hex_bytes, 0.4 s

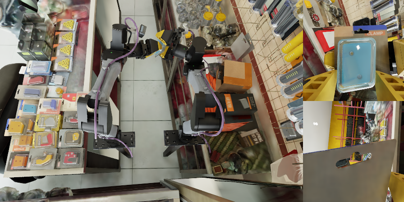R 47 682 531, -91 -2 41, 2 100 9, 93. L 40 692 503, 92 28 28, 36 -89 -30, 53. Camera 994, 2 94 35, 100 -3 0

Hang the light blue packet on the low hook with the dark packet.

7FD7FE80192D7FC8000008257B87BB68F80E6EC8C4
